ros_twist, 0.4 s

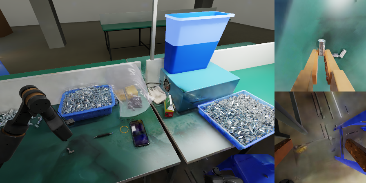R 512 -420 -257, 52 -1 -85, -2 -100 0, 72. L 597 328 64, 12 -4 -99, -71 -70 -6, 8. Base. Camera 224 -1 590, 80 -1 -60, -3 -100 -2

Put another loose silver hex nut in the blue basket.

right_twist: {linear: {x: 0.001, y: 0.001, z: 0.000}, angular: {x: 0.00, y: 0.00, z: 0.00}}
right_gripper: {position: 0.072}
left_twist: {linear: {x: 0.100, y: -0.020, z: 0.063}, angular: {x: -0.10, y: -0.21, z: 0.68}}
left_gripper: {position: 0.000}
cmd_vel: {linear: {x: 0.000, y: 0.000}, angular: {z: 0.000}}
